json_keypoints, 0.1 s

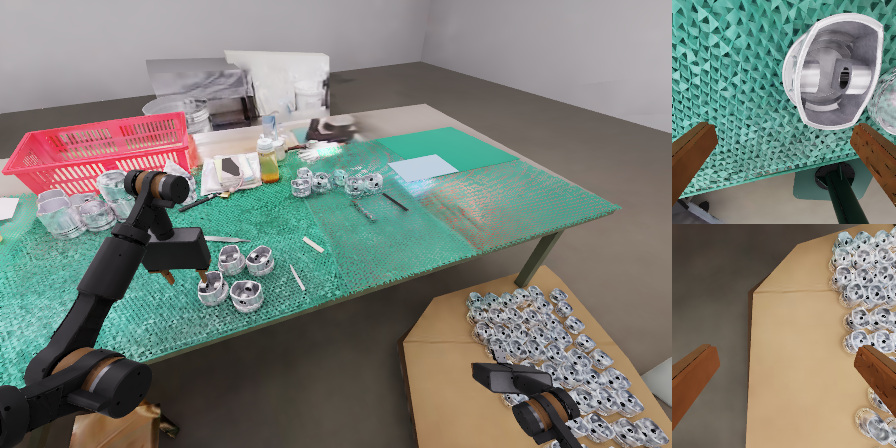R 550 -431 -158, 59 -2 -81, -4 -100 -1, 72. L 653 362 95, 1 1 -100, 5 -100 -1, 72. Base. Camera 188 -2 663, 77 0 -64, 0 -100 1
{"right": {"points": [479.0, -428.9, -61.3, 551.8, -385.2, -157.8, 547.8, -477.1, -158.6]}, "left": {"points": [651.1, 360.9, 214.5, 654.9, 316.0, 94.2, 650.1, 407.7, 94.9]}, "base": [0.0, 0.0, 0.000]}

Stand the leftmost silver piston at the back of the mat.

{"right": {"points": [478.7, -429.0, -61.4, 551.6, -385.4, -157.8, 547.6, -477.3, -158.5]}, "left": {"points": [651.3, 361.0, 214.7, 655.1, 316.0, 94.4, 650.3, 407.7, 95.0]}, "base": [9.4, 2.2, -0.020]}
